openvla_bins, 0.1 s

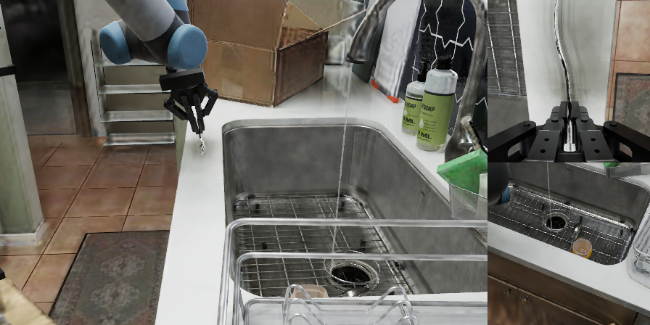R -107 -87 1098, 17 83 54, -98 19 2, 4. Camera 648, 0 -92 -40

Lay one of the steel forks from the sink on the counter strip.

128 128 128 128 128 129 62
